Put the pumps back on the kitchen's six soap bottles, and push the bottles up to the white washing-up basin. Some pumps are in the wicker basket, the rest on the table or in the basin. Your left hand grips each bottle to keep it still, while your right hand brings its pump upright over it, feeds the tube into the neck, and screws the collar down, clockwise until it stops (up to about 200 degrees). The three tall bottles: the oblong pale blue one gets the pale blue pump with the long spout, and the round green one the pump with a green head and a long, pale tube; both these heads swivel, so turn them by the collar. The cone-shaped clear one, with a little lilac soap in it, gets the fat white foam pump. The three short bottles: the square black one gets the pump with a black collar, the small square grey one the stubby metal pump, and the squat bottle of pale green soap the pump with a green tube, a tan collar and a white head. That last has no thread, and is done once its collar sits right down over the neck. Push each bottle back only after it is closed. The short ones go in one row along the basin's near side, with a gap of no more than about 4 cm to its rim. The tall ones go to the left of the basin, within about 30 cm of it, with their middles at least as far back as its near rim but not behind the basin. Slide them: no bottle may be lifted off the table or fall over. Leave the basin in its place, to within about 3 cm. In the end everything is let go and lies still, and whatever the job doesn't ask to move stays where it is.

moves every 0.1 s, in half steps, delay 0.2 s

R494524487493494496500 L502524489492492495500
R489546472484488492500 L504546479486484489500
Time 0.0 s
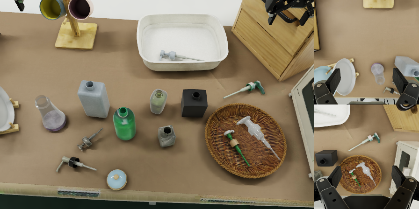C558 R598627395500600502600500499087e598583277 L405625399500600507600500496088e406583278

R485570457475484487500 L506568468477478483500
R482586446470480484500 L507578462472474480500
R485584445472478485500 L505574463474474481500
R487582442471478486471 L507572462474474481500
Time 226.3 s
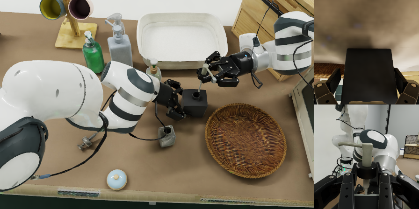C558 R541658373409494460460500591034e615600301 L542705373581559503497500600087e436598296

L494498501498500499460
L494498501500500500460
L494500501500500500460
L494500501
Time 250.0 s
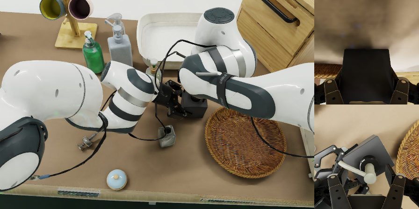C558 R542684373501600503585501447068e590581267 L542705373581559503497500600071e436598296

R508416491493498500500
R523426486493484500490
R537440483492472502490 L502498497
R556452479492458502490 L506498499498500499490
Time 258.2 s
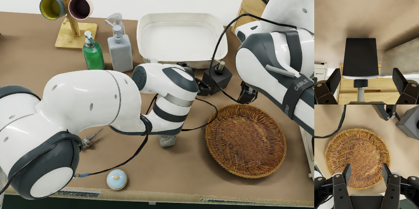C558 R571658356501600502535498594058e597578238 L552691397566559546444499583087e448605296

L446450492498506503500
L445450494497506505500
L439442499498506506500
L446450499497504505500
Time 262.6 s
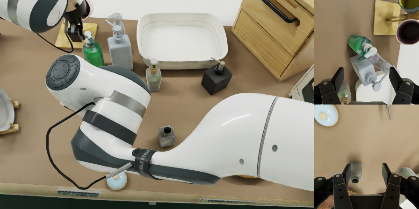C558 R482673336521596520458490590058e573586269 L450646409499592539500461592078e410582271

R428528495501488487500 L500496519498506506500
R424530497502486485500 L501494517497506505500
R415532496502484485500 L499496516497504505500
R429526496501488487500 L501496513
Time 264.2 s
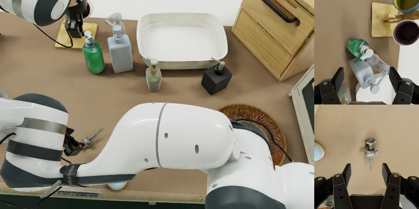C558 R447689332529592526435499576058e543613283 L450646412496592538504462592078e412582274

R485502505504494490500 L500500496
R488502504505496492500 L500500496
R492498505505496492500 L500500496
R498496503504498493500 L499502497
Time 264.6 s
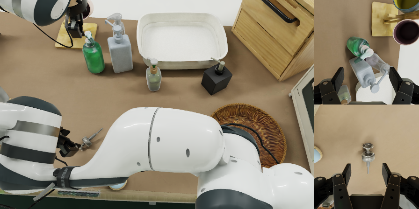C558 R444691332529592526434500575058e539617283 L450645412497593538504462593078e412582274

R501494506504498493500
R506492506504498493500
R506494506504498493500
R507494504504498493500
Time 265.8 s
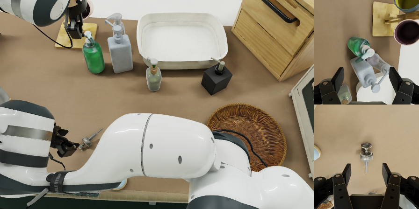C558 R444690332532590529433501574058e536620281 L450646411497593537504463593078e412582273

hold
R510522506
R519544512499502502500
R526566519
R528576523
R524568518
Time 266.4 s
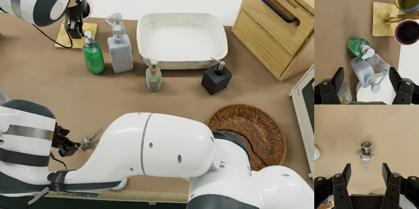C558 R445694334533590528433502574058e537620282 L450646411497593537504463593078e412582273

R523558512502504504500
R517546506504504505500
R514540504504504505500
R511530502504502505500
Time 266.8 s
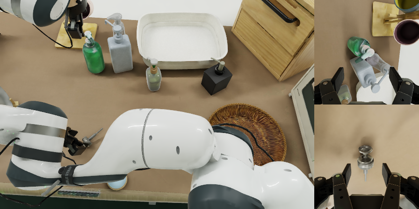C558 R449703337534590527433503574058e538620285 L450645411497593538504462593078e412582273

R511526502504502505500
R510524504504502505500
R510524504503504507500
R508520503503504507500
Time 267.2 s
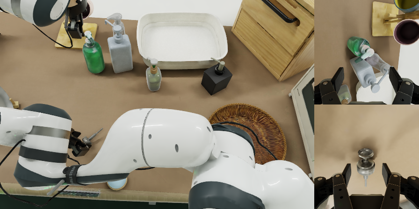C558 R450706338534590527432503574058e539621286 L450645411497593538504462593078e412582273

R508520503503504507500
R509522501504504505500
R506518499504504505500
R504516498506504506500
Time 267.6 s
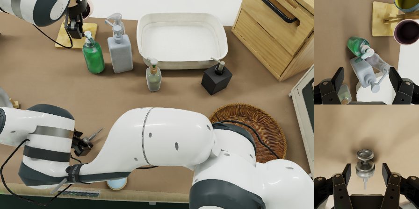C558 R451708339534590527433503574058e539621287 L450645411497593538504462593078e412582273

R502512497505502508500
R502510497503502507500
R504506498503502507500
R504504498503504507500
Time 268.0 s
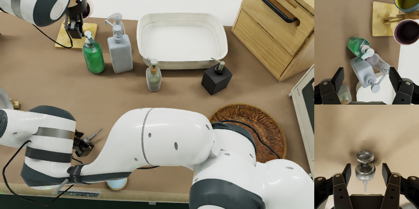C558 R451710339534590528432503574058e540620287 L450645411497593538504462593078e412582273

R507502497502502504460
R509500494502502501460
R508498491500500500460
R506498490500500500461
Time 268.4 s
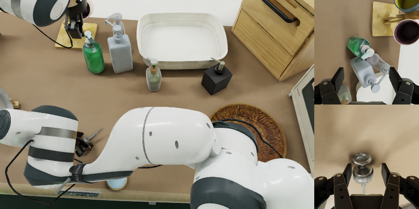C558 R451711340532591528434500575039e540620287 L450645411497593538504462593078e412582273

R504498493500500500465
R502500497500500500465
R498500499500500500465
hold
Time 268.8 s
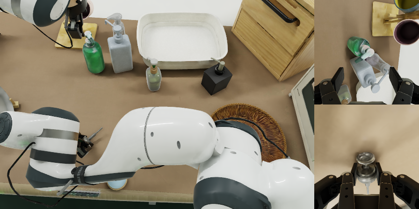C558 R452710339532590529434500575035e541618287 L450645411497593538504462593078e412582273

hold
hold
hold
hold
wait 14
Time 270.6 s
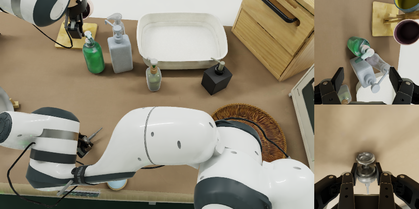C558 R451710339532590529434500575035e541618287 L450645411497593538504462593078e412582273

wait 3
R500476496
R497452493
R498424489497500501490
R500404488
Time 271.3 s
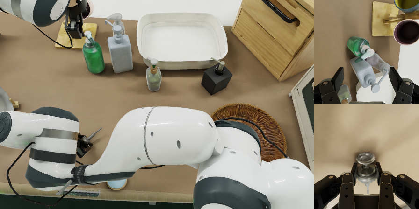C558 R450709339531591528434499575035e541618287 L450645411497593538504462593078e412582273

R505420489
R526428488491498511490
R544438487485500524490
R569442492478500536490
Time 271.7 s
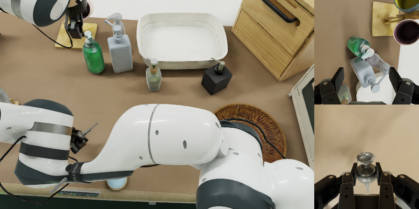C558 R448698338529591529435497576035e544614287 L450645411497593538504462593078e412582273

R594444498476500542490
R612446495477502544490
R622452490478502545490
R627460483478504545490
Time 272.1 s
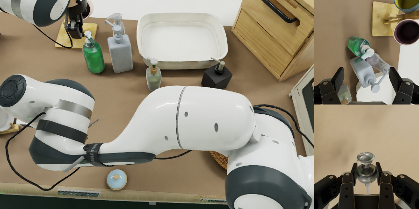C558 R452689340508598516438493578035e557603287 L450645411497593538504462593078e412582273

R627466483479504544490
R627472486479506544490 L511514476507510504500
R627474490479506544490 L520530453511520509500
R601486493491506530490 L518528450509518508500
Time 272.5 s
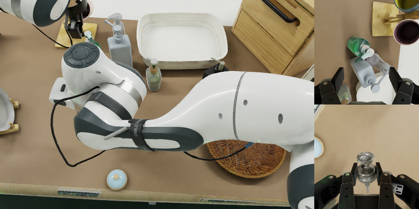C558 R463682339483599500442490581035e575590281 L450646412497592538504462592078e411582273

R591488498494506525490 L523532430511522512500
R579490495494506525490 L522530420513526513500
R573486497492506528490 L523534411516530515500
R578482504491506530490 L527538401518530516500
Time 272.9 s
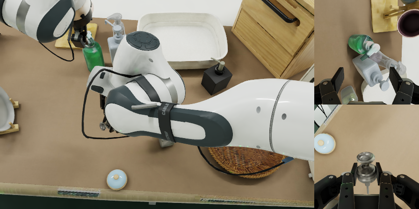C558 R474679339467594490445490583035e583583271 L454652406497590543516458589078e409581268

R581480506491506530490 L527540397517532518500
R581480504489506529490 L527542397517530518500
R582476502487506527490 L526542398517528518500
R578474500486504529490 L527542401518526516500
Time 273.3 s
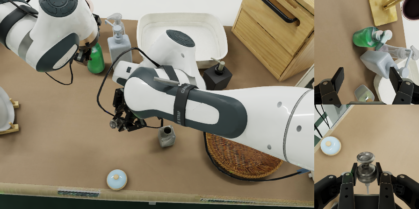C558 R482677340452586483449489585035e585581264 L459658395498586550535453581078e405580260

R577472499485504531490 L526540403520526517500
R574472499484504533490 L525540405520526517500
R572472498484504533490 L522540405519524519500
R569470499484504533490 L520538409519524519500
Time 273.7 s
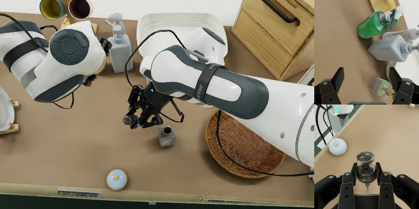C558 R491674340441576475452492587035e587580261 L465666382498582557551451571078e402580253

R553476498489504524490 L508524434515516514500
R552474497489504524490 L507522436518514513500
R550472496487504527490 L510524435518516516500
R555470495484504533490 L516532425520520517500
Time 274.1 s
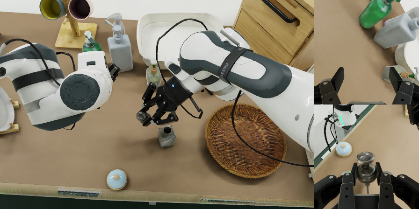C558 R498672341432566469454495589035e589580261 L469672371499578562563453561078e401581247

R548476499490504527490 L511522441516514512500
R548482502489504529490 L511522438516514515500
R547486501486504529490 L512522439518514516500
R551486502483504534490 L518530431522518518500
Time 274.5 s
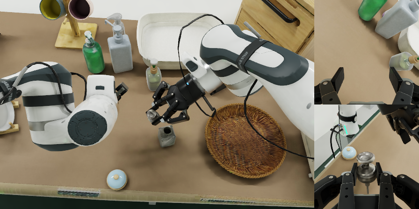C558 R505669341425556464455497589035e591580263 L473678362499574567573455551078e402581243

R542490505486504529490 L511522445518512513500
R540492508487504527490 L515520446518512516500
R536496506487504527490 L521516447519514519500
R536494506486504529490 L531518444524516522500
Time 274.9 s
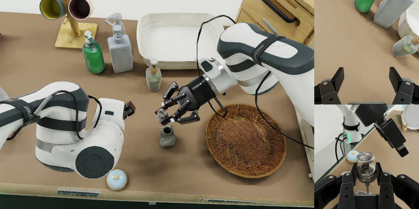C558 R511669341420544459455501589035e593580267 L478684352500570571582459541078e403582240

R526492507492504523490 L524510458520510517500
R518492509497506519490 L537508464520510517500
R507488507500506514490 L552508467520510517500
R502484504502504511490 L570512464520514520500
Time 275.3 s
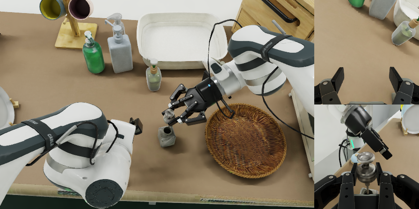C558 R516670341417535457455504589035e596582271 L482688344499565576589465530078e405582238

R502482504504504509490 L566508473518512516500
R504484505504504509490 L575508474518512516500
R504486505505504508490 L582510476517512518500
R506490502504504505490 L592512471518514521500
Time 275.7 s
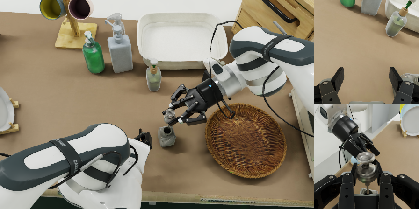C558 R515670341416533457455502589035e596582273 L490691337499559580594473521078e409582240

R506496499 L583510474516510515500
R503498495 L586514476515510517500
R503500492 L586514481517510518500
R501502491 L586516483517512518500
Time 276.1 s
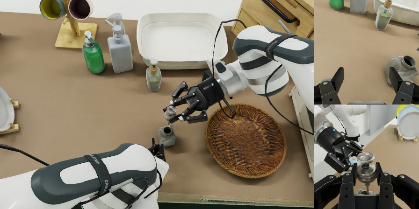C558 R516668342414531459456500590035e596582272 L499693332499554584598483512078e416581247

R502502494 L583516484515510514500
L565512491511506509500
L556510502510506506500
L549506509510504506500
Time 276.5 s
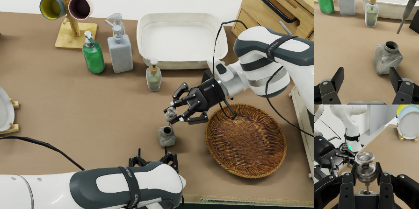C558 R516668341415532459456500590035e596581271 L508696328499549587600492506078e423582256

R500502504 L545502512510504506500
R500502504 L543502511510504506500
R500502504 L541500510510506506500
R500502504 L540498508511506505500
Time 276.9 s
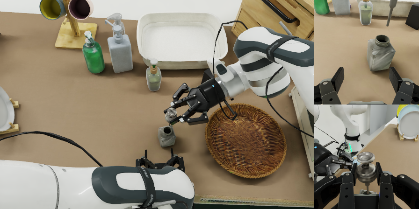C558 R516668341415532459456500590035e596581271 L512699329498547588600496504078e429584263

R498502503 L538496507511504505500
R498502503 L538496507510504504500
R498502503 L533494507508504503500
R498502503 L527490505508502503500
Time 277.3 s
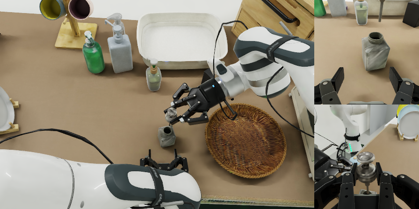C558 R516668341415532459457500590035e596581271 L515701330498546589600499502078e432585267

R498502503 L522486507507502500500
R498502503 L520484506508502498500
L518482505508502498500
L518482505508502498500
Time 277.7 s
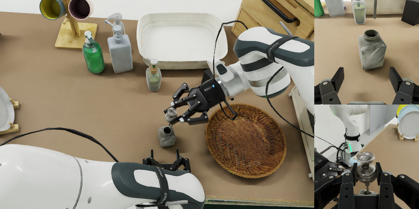C558 R516668341415532459457500590035e596581271 L516702330498546589600501502078e434586269

L515486502506502499500
L511492502
L504498500
hold
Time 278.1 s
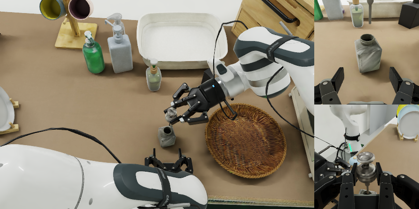C558 R516668341415532459457500590035e596581271 L519700330499543590600500501078e434586269

hold
hold
hold
hold
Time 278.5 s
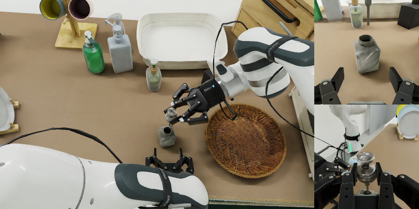C558 R516669341414532459457500590035e596581271 L519700331499543590600501501078e435587270

L500508519
L498516537
L498524551
L497530557
L497530553
L499526539
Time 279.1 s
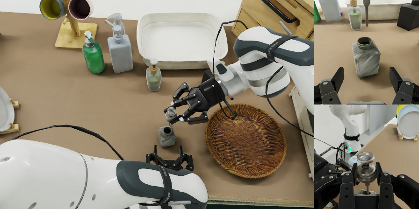C558 R516668341414532459457500590035e596581271 L519701335500541591600501500078e436587272

L500522533
L502518527
L501516524
L499516523
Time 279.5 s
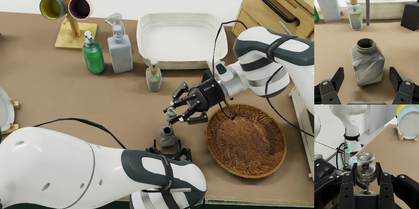C558 R516668341414532459457500590035e596581271 L519704340499541591600501501078e437589276

L500514519
L498514518
L499512516
L499510513
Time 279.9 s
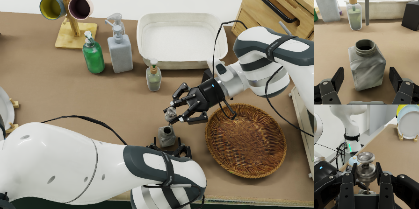C558 R516668341414532459457500590035e596581271 L519705342499541591600501501078e438590277

L498510511
L499508509497500498460
L498508506497500498460
L500506504497500498460
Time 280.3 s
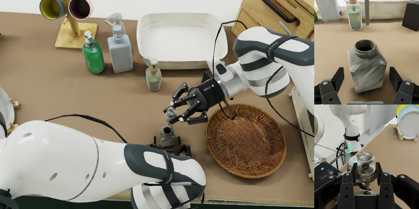C558 R516668341414532459457500590035e596581271 L519705343499541591600501501078e438590278

L499504502497500498460
L500504500497500498460
L500504500497500498460
L500504500498500499460
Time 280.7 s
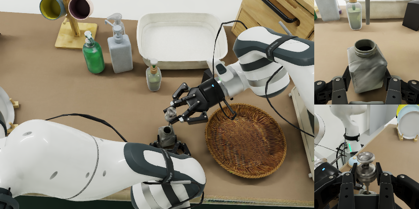C558 R516668341414532459457500590035e596581271 L519705344499542591600501501055e438590278

L500506500
L500506500
L500506500
L500506500
L500506500
L500506500
L500506500
L500506500
L500506500
R501504498 L500504500
R499508497 L500502500
R499514497499500502490
R498518496498500503490
R498526496
R498530496
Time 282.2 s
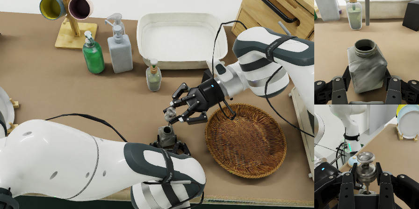C558 R516669341414532459457500590035e596582272 L519705344499542591600500501055e438590278

R499536494
R499540494
R502544494
R503548492
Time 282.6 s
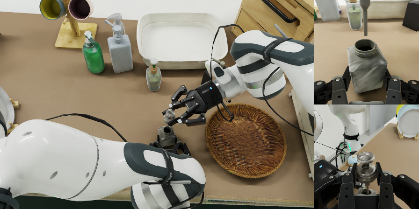C558 R515673342414531459457501590035e597583275 L519705344499542591600500501055e438590278

R504552490
R505552489
R505548489
R505538489
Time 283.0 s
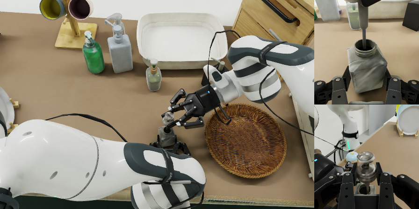C558 R515679342414530459458501591035e598584279 L519705344499542591600500501055e438590278

R506532487
R506528487
R506528487
R506528487
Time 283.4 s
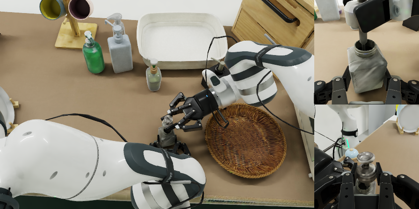C558 R515683343413529460458501591035e598585282 L519705344499542591600500501055e438590278

R506530487
R509526486
R509520486
R507516488
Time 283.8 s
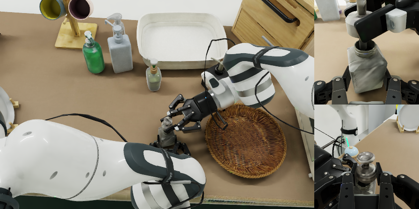C558 R514686342413529459458501591035e599586283 L519705344499542591600500501055e438590278

R507512488
R507510488
R507508488
R505506492
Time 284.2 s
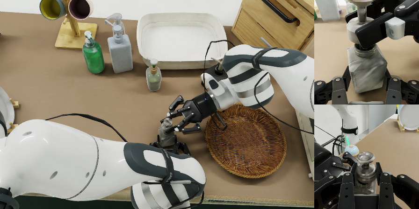C558 R515687342414530459457500590035e599587284 L519705344499542591600500501055e438590278

R505502496
R504500498
hold
hold
